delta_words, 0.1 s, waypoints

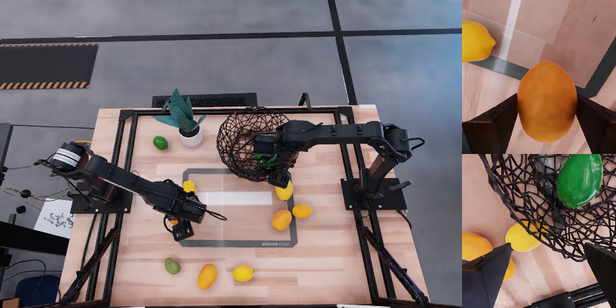R 171 862 349, 4 100 5, 36 -7 93, 74. L -181 944 200, 0 100 0, 36 0 -93, 56. Camera 1014, -1 91 42, 100 1 0

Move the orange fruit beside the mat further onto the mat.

R right 19 down 9 near 33 tipaway 2 ccw 5 tipright 1 close 1 L right 20 down 4 near 4 ccw 6 close 39
